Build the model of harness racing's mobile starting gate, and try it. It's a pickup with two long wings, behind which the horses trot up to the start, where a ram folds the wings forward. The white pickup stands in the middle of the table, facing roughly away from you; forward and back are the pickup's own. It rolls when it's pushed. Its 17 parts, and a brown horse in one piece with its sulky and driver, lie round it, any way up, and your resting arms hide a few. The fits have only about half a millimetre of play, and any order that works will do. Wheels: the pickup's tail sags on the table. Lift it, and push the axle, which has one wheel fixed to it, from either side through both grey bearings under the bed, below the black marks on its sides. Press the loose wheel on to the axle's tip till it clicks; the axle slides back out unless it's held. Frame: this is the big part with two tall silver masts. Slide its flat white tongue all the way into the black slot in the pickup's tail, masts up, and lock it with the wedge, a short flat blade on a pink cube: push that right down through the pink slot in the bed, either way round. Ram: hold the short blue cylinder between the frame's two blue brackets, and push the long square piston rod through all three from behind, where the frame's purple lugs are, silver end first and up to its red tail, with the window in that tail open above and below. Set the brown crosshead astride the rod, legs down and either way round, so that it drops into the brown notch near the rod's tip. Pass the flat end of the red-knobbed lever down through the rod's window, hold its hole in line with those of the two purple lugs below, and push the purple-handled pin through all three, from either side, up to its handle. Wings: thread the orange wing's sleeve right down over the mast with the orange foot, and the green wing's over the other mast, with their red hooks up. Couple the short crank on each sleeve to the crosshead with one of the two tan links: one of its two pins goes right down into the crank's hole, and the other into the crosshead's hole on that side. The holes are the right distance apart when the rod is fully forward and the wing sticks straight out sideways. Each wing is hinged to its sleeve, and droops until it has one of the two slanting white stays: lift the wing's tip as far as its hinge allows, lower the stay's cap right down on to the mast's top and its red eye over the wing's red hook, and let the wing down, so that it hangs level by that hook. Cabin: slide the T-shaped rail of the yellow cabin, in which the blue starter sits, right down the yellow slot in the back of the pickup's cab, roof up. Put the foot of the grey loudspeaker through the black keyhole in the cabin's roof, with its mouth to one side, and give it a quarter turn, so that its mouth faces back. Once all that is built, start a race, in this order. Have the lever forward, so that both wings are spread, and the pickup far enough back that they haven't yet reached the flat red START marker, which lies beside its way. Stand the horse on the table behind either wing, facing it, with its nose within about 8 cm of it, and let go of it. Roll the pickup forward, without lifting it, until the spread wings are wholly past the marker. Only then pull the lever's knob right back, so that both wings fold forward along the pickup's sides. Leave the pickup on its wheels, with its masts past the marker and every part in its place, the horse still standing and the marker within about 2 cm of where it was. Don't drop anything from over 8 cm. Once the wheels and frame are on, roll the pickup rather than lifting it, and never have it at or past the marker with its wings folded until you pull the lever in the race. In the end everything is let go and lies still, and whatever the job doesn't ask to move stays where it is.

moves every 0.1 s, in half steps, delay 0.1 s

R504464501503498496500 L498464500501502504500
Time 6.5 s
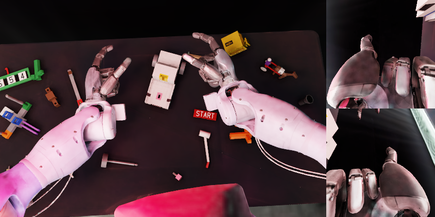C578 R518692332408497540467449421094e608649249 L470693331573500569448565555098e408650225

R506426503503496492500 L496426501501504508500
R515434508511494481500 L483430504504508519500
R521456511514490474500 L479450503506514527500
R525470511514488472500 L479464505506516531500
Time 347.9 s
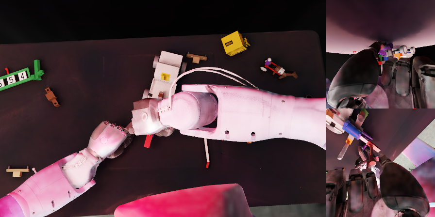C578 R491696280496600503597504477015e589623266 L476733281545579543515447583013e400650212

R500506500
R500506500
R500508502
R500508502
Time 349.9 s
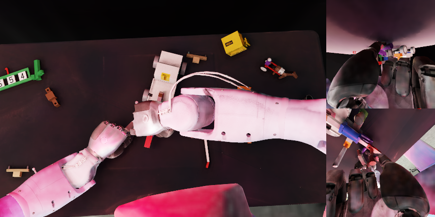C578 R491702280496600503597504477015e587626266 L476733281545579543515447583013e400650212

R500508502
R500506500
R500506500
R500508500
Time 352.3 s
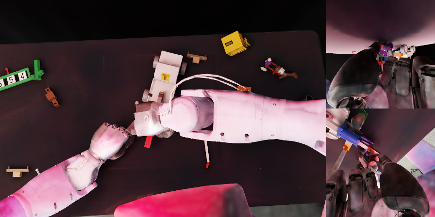C578 R491706280496600503597504476015e587628266 L477733281545577545513444582013e401652212

L504500501e500512486
L504500501e500512484
L503502496
L504500499
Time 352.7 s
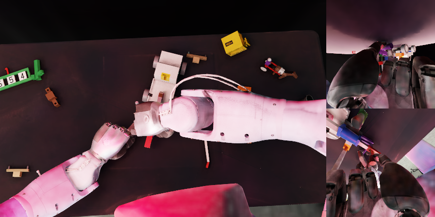C578 R491706280496600503597504476015e587628266 L478733281545576546513444582013e401653210

L504500499
L504500499
L504500501
L504500501
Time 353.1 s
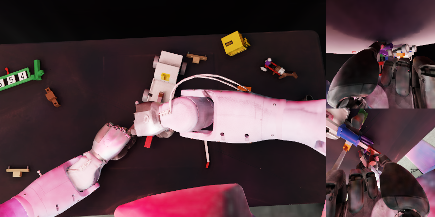C578 R491706280496600503597504476015e587628266 L479733281545577546513444582013e401653210

L504500499
L504500499e502508488
L504500499e502510488
L504500497
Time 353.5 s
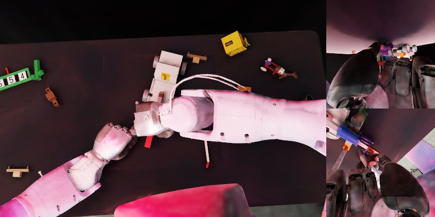C578 R491706280496600503597504476015e587628266 L480733281545576546513444582013e401654210

L504500499
L504500499
hold
hold
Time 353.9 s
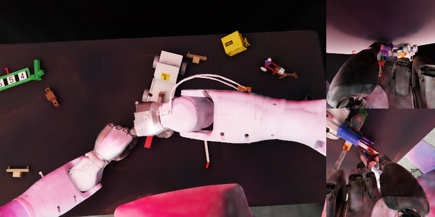C578 R491706280496600503597504476015e587628266 L481733280545576546513444582013e402655209

L504502499
L504502499
L504500499
L504500499
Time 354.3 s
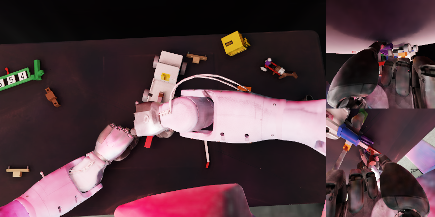C578 R491706280496600503597504476015e587628266 L481733280545576546513444582013e402655209

L506500499
L506500499
L506500499
L506500499e501508490
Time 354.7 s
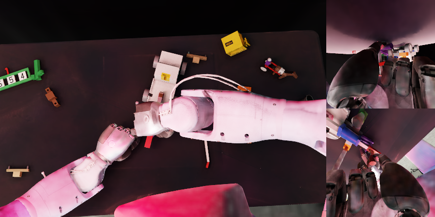C578 R491706280496600503597504476015e587628266 L482733280545576546513444582013e402655209

L506500497e501510490
L504500499
L504500499
L504500499
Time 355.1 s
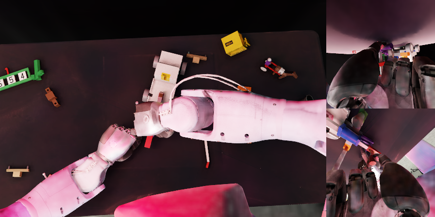C578 R491706280496600503597504476015e587628266 L483733280545576546513444582013e402656208

L504500499
L504500499
L504500499
L504500499
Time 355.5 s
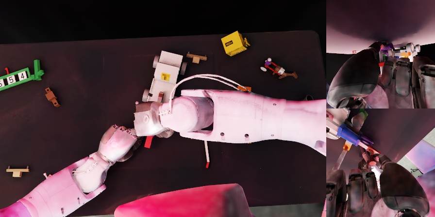C578 R491706280496600503597504476015e587628266 L484733280545576546513444582013e402657208

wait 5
L502500500
hold
hold
hold
hold
R498500500500500500514
hold
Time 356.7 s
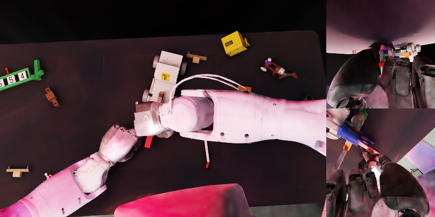C578 R491706280496600503597504476015e587628266 L484733279545576546512444582013e403657208

hold
R500500500500500500491
R500500500500500500490
R500500500500500500495
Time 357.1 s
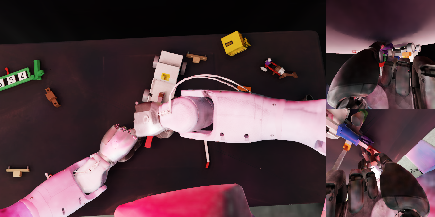C578 R491706280496600503597504476019e587628266 L484733279545576546513444582013e403657208

hold
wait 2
R502500502502500500500
R501500506
R502500512506500499500
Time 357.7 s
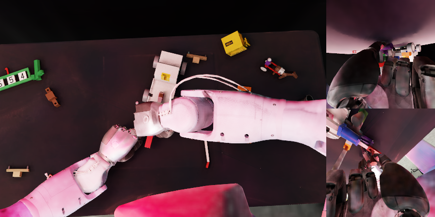C578 R491706280496600504597505476016e587628266 L484733279545576546513444582013e403657208

R504500519510500497500
R504500513508500497500
R504500513508500499500
R504502515508500499500
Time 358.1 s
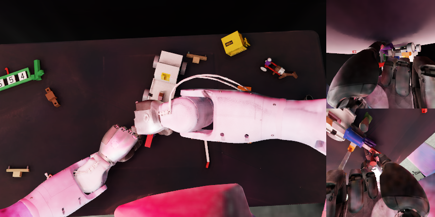C578 R492706282497600509597505476016e587627266 L484733279545576546512444582013e403657208

R504502515508500497500
R502502512506500497500
R502502512506500499500
R502502512506500499500
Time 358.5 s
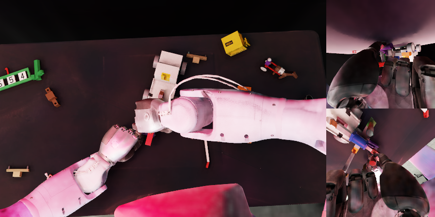C578 R492706285499599513597504476016e586626266 L484733279545576546513444582013e403657208

R502502512506502499500
R502502512506502499500
R505502511506500499500
R505502511506500499500
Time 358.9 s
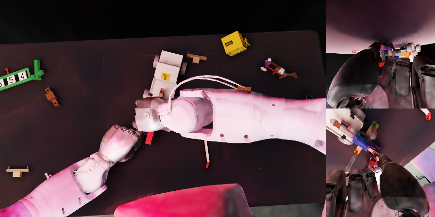C578 R492706287499599517597505476016e586626267 L484733280545576546512444582013e403657208

R503502508
R501502506504500499500
R501502508
R503502508504500499500
